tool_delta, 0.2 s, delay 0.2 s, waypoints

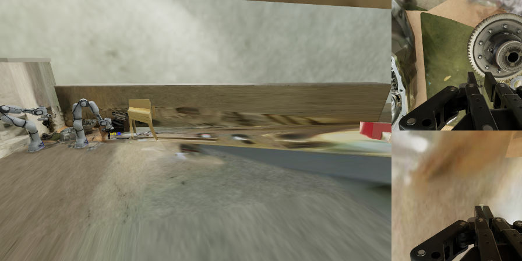R -1422 1201 2724, -8 99 -11, -32 8 94, 5. L -2391 1015 2754, 0 100 0, -98 0 -19, 17. Camera 1229, 0 36 93, 100 0 0

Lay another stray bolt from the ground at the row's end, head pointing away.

R503497456500500500495 L500500501500500500501
